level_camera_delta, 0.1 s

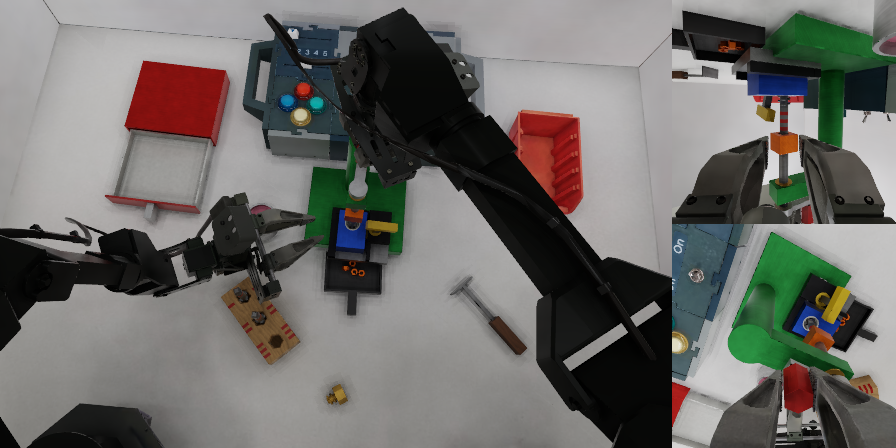R 44 546 260, -1 100 -2, 37 -2 -93, 18. L -26 668 195, 89 27 36, -37 0 93, 26. Camera 774, 1 96 29, 100 -1 0

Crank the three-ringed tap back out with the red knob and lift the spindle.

R526505486502504499482 L500500500500500500501
